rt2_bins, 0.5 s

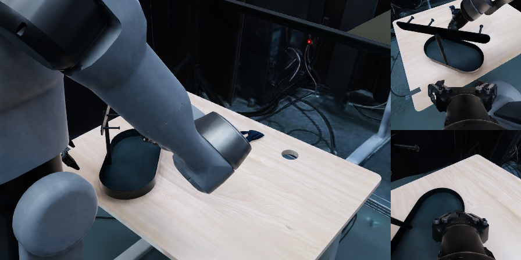R 482 172 22, 39 50 -78, 79 -61 0, 0. L 235 213 89, 43 -23 -87, -48 -88 -1, 101. Camera -242 -625 787, 62 55 -56, 66 -75 0

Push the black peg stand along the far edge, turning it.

0 148 81 129 121 135 95 255 128 128 128 128 128 128 0
